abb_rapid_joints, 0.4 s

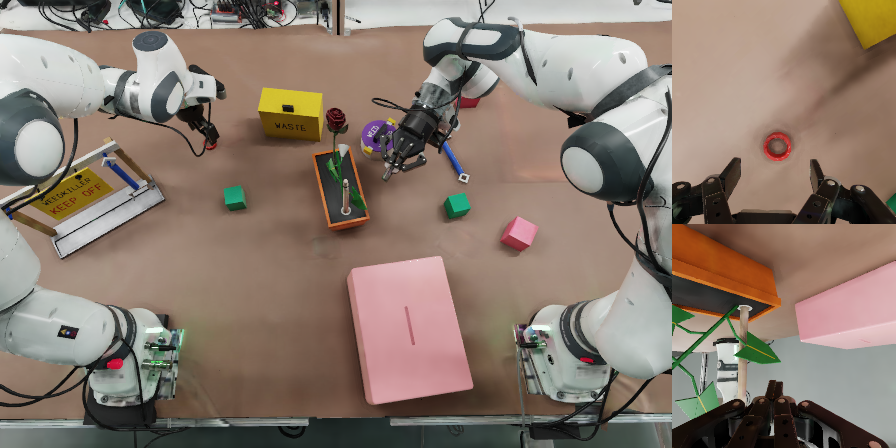R joints 34 34 -11 -102 60 82 37, 348 -100 198, -77 54 -34, -58 -82 1, 0. L joints -14 24 0 -123 0 148 25, 554 399 59, 0 0 -100, -64 -77 -1, 72. Camera -77 22 1045, 34 0 -94, -1 -100 0
T_ROB_R: MoveAbsJ [34.2,33.7,-10.9,-101.7,60.0,81.6,36.8], vmax, fine, tool0;
T_ROB_R: g_MoveTo 0.0;
T_ROB_L: MoveAbsJ [-13.9,23.9,0.0,-122.9,0.3,147.8,25.4], vmax, fine, tool0;
T_ROB_L: g_MoveTo 71.7;

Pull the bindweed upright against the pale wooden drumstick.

T_ROB_R: MoveAbsJ [33.4,34.2,-11.2,-106.8,73.7,92.4,38.6], vmax, fine, tool0;
T_ROB_L: MoveAbsJ [-14.0,23.9,0.1,-122.8,0.3,147.8,25.4], vmax, fine, tool0;
T_ROB_L: g_MoveTo 71.6;
